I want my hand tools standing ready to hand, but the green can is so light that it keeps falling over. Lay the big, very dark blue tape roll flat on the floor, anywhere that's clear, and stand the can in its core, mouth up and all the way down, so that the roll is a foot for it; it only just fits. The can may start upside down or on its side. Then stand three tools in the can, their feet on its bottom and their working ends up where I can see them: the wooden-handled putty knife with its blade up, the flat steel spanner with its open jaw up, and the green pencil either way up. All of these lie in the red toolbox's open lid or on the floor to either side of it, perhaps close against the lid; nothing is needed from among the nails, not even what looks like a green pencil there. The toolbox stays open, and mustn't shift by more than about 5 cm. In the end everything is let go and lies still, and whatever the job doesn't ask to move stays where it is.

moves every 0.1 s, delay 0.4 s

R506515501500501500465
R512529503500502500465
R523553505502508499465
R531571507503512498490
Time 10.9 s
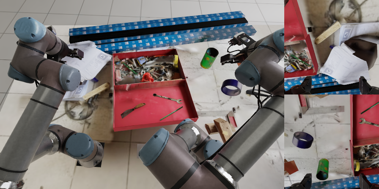C561 R606654377501588548400499505088 L415657387501589546400499504088

R537585508504515498476
R540594508504517498491
R541598508504517498500
R542600508504517498500
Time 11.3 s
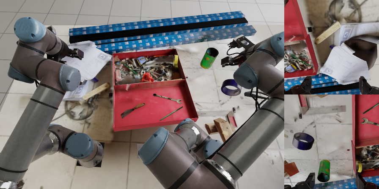C561 R609660378503588548400499507069 L415657387501589546400499504088

R542601509505517498500
R542601510506518498500
R539596511507519498500
R536590513507520498500
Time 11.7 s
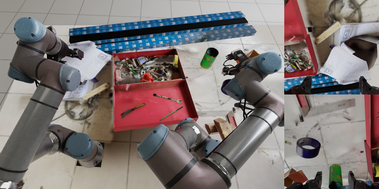C561 R618682380511586550402500520053 L415657387501589546400499504088

R526570511506516499500
R518552510504511499500
R510532507502506500500
R505519504501503500500
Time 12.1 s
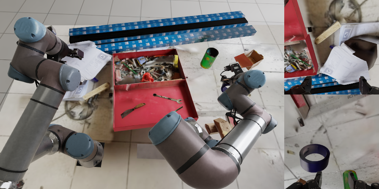C561 R630708383521583552407501537053 L415657387501589546400499504088

R502510502
R501505501
R500502501
hold
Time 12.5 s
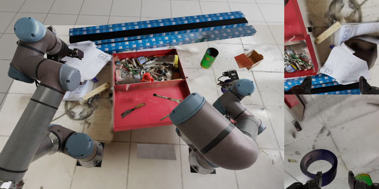C561 R634720385526581552410500545053 L415657387501589546400499504088

hold
hold
R503509507
R505518513
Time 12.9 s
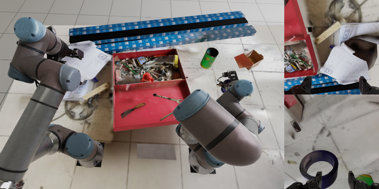C561 R635721386526581552411500545053 L415657387501589546400499504088

R510533524
R513545533
R515548535
R515549535
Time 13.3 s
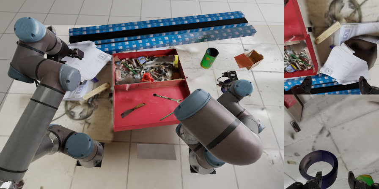C561 R635723387526581552411500545053 L415657387501589546400499504088

R514547532
R513544529
R511537524
R509530520
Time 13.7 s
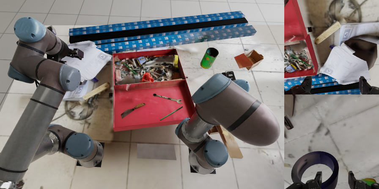C561 R638731393526581552411500545053 L415657387501589546400499504088

R507519513
R504510509
R503504505500500500460
R502500503500500500460
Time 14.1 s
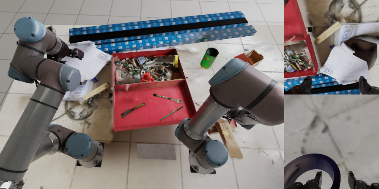C561 R641742400526581552411500545053 L415657387501589546400499504088

R501499501500500500460
hold
R501499500500500500460
R501499500500500500474
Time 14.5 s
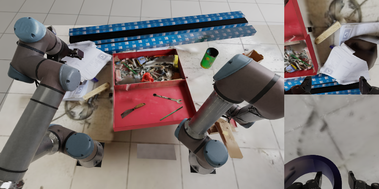C561 R642746402526581552411500545053 L415657387501589546400499504088

R501499500500500500479
R501499501500500500480
R500488501503505508480
R498477502506511516490
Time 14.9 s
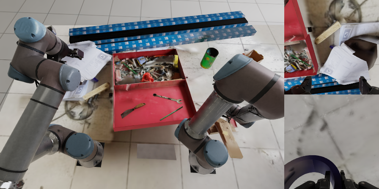C561 R642746403526581552411500545021 L415657387501589546400499504088

R493459504509521532490
R489445506512530546490
R483440510511537556490
R477439514509541563490
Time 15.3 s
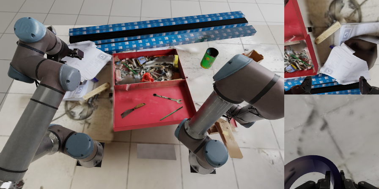C561 R642745403525581552411498546020 L415657387501589546400499504088

R472450517504542567490
R467462520500543569490
R465483522494542570490
R464501523490541571490
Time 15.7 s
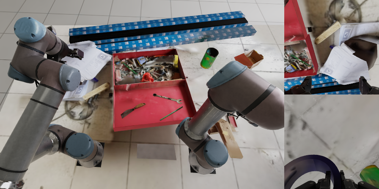C561 R639732405507582557434461565020 L415657387501589546400499504088

R466523522484540571490
R469539521480538571490
R474551517474536570490
R479559513470534569490
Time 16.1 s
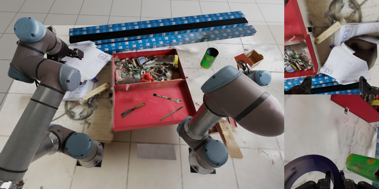C561 R633725409484579559483439577020 L415657387501589546400499504088

R485552509474526556490
R490543505478519542490
R494528503486512526490
R497517502492506515490
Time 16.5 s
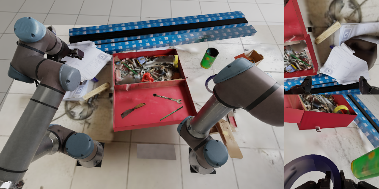C561 R625732414457569558542458581019 L415657387501589546400499504088

R499510501496503508490
R499505500498501504490
R500503500
R500502500
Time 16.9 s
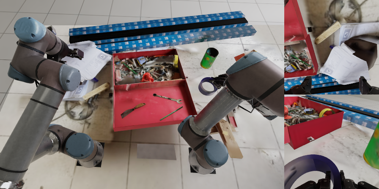C561 R622743416442560555565494575019 L415657387501589546400499504088

hold
R500505500497500501490
R500508500494500501490
R500510500493500501490
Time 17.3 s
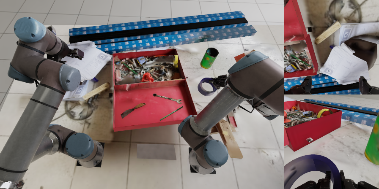C561 R622744416440558555567500574019 L415657387501589546400499504088

R499511501493500501490
R499509500495500500490
R499507500497500500490
R499505500
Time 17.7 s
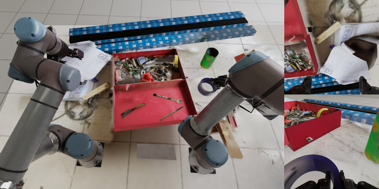C561 R622745416439559553567502574019 L415657387501589546400499504088

R500504500
R500504500
R500500500
hold
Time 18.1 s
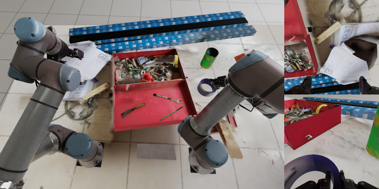C561 R622748416439561551567506574019 L415657387501589546400499504088

R500499499
R499498499
R499497499
R499496500
R499496500
R499496500500500500526
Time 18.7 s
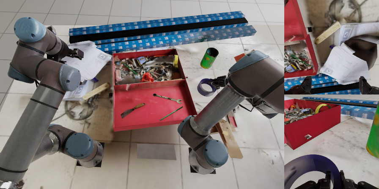C561 R622748416439561551567506574019 L415657387501589546400499504088

R499497500500500500526
R500497500500500500526
R500498501501500500526
R500498501501500499523
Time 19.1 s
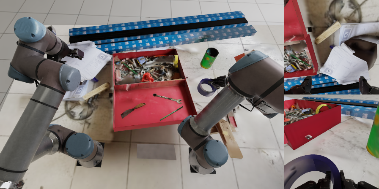C561 R622748416439561550567506574019 L415657387501589546400499504088

R500498500501500499506
hold
hold
hold
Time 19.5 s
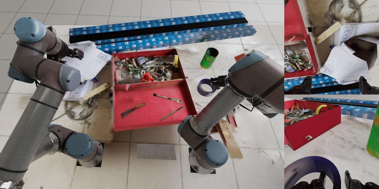C561 R622747416439561550567507574042 L415657387501589546400499504088

hold
hold
hold
hold
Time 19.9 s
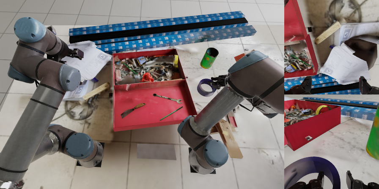C561 R622747416439561551567506574045 L415657387501589546400499504088

R506495495
R512489491
R522479483
R531470477
R530469482507492485500
R526469490515484470500
R518467508521474455500
R513465525524467444500
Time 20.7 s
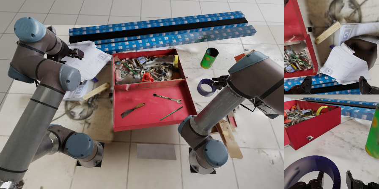C561 R624745414439561551567506574045 L415657387501589546400499504088

R507458544523460438491
R504451559521456435491
R502444572517452434491
R500439580513450433490
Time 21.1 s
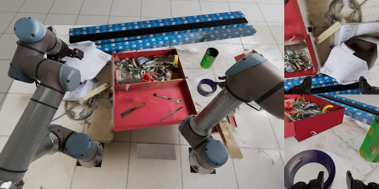C561 R631736412449569551554480582045 L415657387501589546400499504088

R500442580508447434500
R499445579503445435500
R500459569497444436500
R502471560492443437500
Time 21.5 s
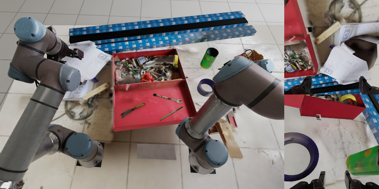C561 R632727423469582548509452587038 L415657387501589546400499504088

R502485545490453448500
R503495532490462459500
R502500520492476474500
R501501512495486485500
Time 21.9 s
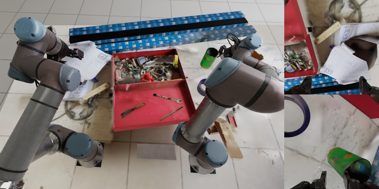C561 R633715441497590543446463575035 L415657387501589546400499504088

R500501507497492492500
R500501504499496496500
R499501503
R499500502
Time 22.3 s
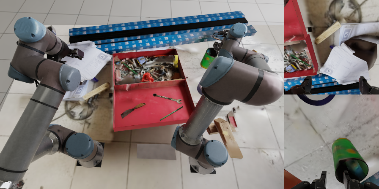C561 R634713450518591538416494553035 L415657387501589546400499504088

hold
hold
hold
R500507505
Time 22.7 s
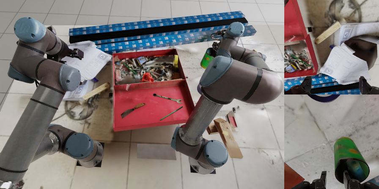C561 R634713451520591537413499549035 L415657387501589546400499504088

R501515510
R503523513
R505530515
R506534515
R507536515
R507532513
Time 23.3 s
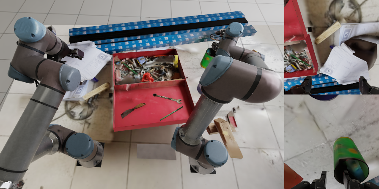C561 R634714452520590537413500549035 L415657387501589546400499504088

R506528511
R504518507
R503510504
R502504502499501500465
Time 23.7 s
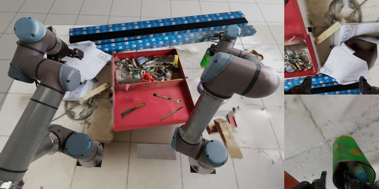C561 R635722456520590537413500549035 L415657387501589546400499504088

R501501501499501500465
R501500500499501500465
hold
R500500499500500500476
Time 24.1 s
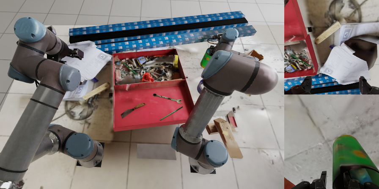C561 R636727458520590537413500549035 L415657387501589546400499504088

R500500499500500501491
R500500500500500500495
R500500500500500500495
R500500499500500500495
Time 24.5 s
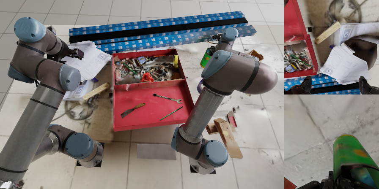C561 R637727458521591537413500549007 L415657387501589546400499504088

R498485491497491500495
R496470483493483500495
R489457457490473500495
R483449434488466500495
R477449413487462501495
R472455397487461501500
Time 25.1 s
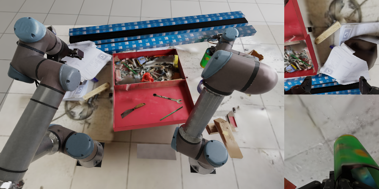C561 R636727458520591536412500548006 L415657387501589546400499504088

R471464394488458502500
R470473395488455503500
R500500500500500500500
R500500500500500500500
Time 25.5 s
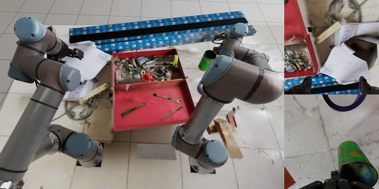C561 R632714441509595530402504519000 L415657387501589546400499504088

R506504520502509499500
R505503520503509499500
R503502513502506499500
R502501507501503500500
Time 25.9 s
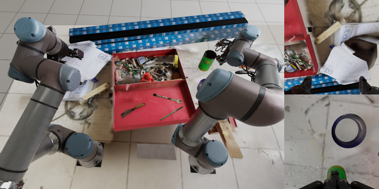C561 R627709423501597524400503494000 L415657387501589546400499504088

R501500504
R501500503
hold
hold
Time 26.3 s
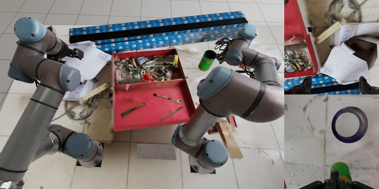C561 R628710427503597526400503501000 L415657387501589546400499504088

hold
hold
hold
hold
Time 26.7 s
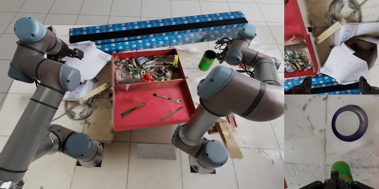C561 R629710428503596526400503502000 L415657387501589546400499504088

R498499512501504499535
R497498526503508499535
R497503544509526498535
R497508558515541498535
R498512552516544499524
R500514542516541500509
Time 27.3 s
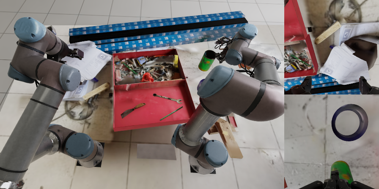C561 R628710429504596526400503503000 L415657387501589546400499504088

R500511527512529500500
R500508515507518500500
R500506507504510500500
R500504503502505500500
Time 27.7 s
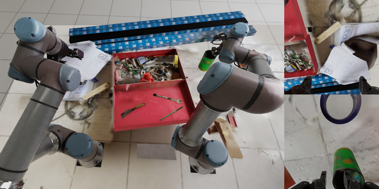C561 R628711441513593533404503529036 L415657387501589546400499504088

R500503500
R500502499
hold
hold
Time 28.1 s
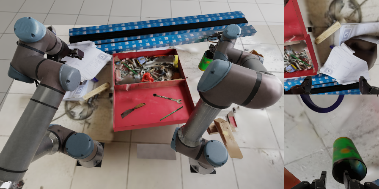C561 R628713446520591537412500547036 L415657387501589546400499504088

R502508502
R504516504
R506524508
R507531511
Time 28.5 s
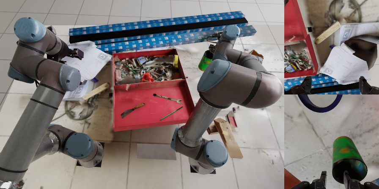C561 R628713446521590537413500549036 L415657387501589546400499504088

R509534513
R509536514
R508532513
R507527511
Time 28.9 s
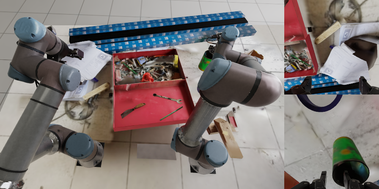C561 R629717447521590537413500549036 L415657387501589546400499504088

R505516508
R503508506
R502502504500500500464
R502499503500500500464
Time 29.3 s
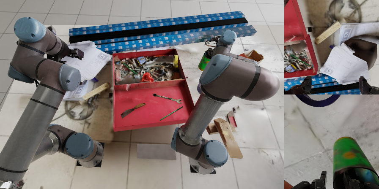C561 R631725450521591537413500549036 L415657387501589546400499504088

R501498502500500500464
R501498501
R501498501499499500475
R501498501500499500491
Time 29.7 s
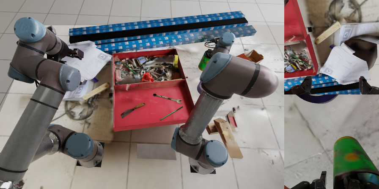C561 R631728451521591537413500549036 L415657387501589546400499504088

R501498501500499500493
R500499500500500500493
R500500500500500500493
hold
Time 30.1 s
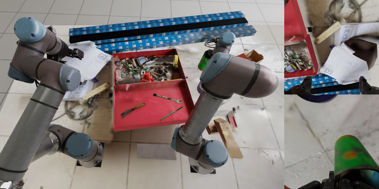C561 R632728451521591537413500549007 L415657387501589546400499504088

hold
R499483496497494500493
R498466492495488499493
R495446472491478499493
R491432453488469499493
R487437429486463499493
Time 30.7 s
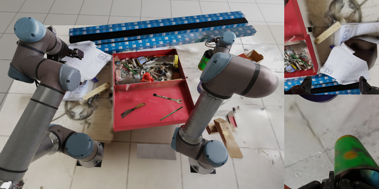C561 R632728451521591537412500548007 L415657387501589546400499504088

R483446410486459499493
R481469402486454500493
R480488399485451501493
R484504422488457502493
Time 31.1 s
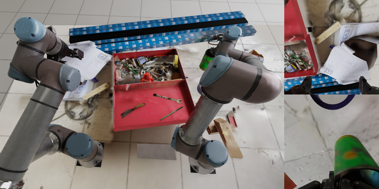C561 R631717446516593533406504534007 L415657387501589546400499504088

R488513445491465502493
R492513467494477502493
R495510482497486502493
R497506491498493501493
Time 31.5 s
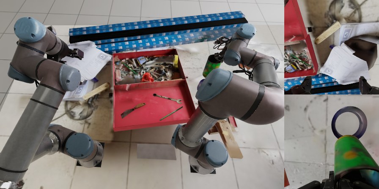C561 R627707424505597525400506497007 L415657387501589546400499504088

R498504495499496501493
R499502498
R499501499
hold
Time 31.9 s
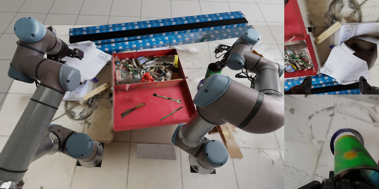C561 R624710414498598520404504474007 L415657387501589546400499504088

hold
hold
hold
R500504500
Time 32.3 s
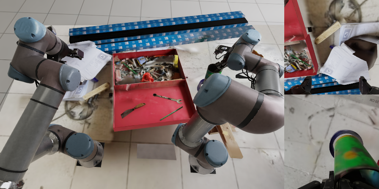C561 R624711413497598519404503471007 L415657387501589546400499504088

R501508500
R501511500
R501514501
R501514501
R500514501
R500512501504501501493
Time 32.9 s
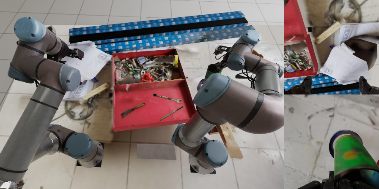C561 R624711413497598519404503471007 L415657387501589546400499504088

R500510500509501503493
R501508497512500504493
R503506494514500504493
R503505491515500504493
